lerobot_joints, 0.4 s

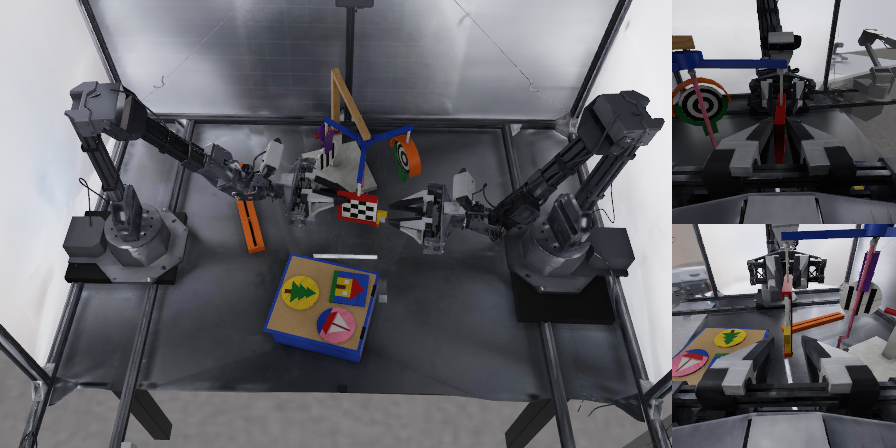R joints 13 -8 69 24 -60 -12, -11 -97 195, 11 99 -6, 99 -11 0, 31. L joints 6 -1 51 16 -52 -10, 4 10 233, -10 -99 0, -99 10 0, 11. Camera -742 4 1206, 57 1 -82, 3 -100 0
{"right_j1.pos": 13.3, "right_j2.pos": -7.9, "right_j3.pos": 68.6, "right_j4.pos": 23.6, "right_j5.pos": -59.9, "right_j6.pos": -11.8, "right_grip.pos": 55, "left_j1.pos": 5.5, "left_j2.pos": -0.8, "left_j3.pos": 51.1, "left_j4.pos": 16.1, "left_j5.pos": -51.9, "left_j6.pos": -9.8, "left_grip.pos": 20}

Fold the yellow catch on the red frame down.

{"right_j1.pos": 13.3, "right_j2.pos": -5.1, "right_j3.pos": 65.7, "right_j4.pos": 25.4, "right_j5.pos": -59.7, "right_j6.pos": -13.0, "right_grip.pos": 56, "left_j1.pos": 5.5, "left_j2.pos": -0.8, "left_j3.pos": 51.1, "left_j4.pos": 16.1, "left_j5.pos": -51.9, "left_j6.pos": -9.8, "left_grip.pos": 0}
